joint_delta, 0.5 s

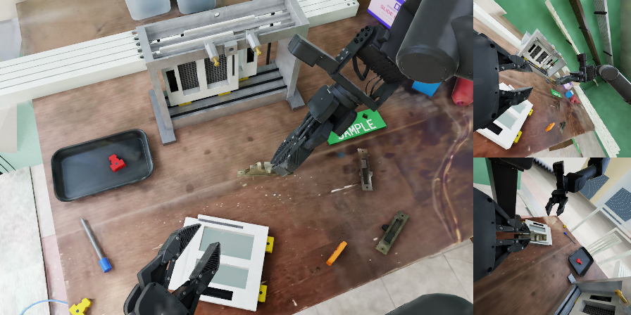R joints -83 -59 85 -99 -72 54 53, 408 -124 170, -22 72 -66, 79 -26 -55, 15. L joints -97 72 -147 -145 22 6 36, 322 48 175, 64 -72 -27, -71 -43 -56, 43. Camera 155 50 783, 42 -15 -89, -34 -94 0

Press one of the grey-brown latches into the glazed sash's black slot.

R491547500609379634552485 L528387529655346370518501
